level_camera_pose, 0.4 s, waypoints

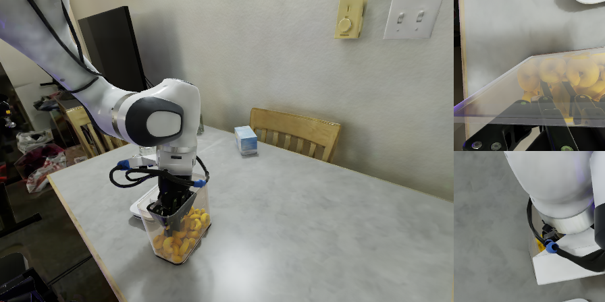R -164 415 388, -18 95 -25, 55 31 78, 19. Camera 464, -3 47 88, 100 7 0
R459604347482595475555531578019

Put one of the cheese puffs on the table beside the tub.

R460603348482595475555531578020
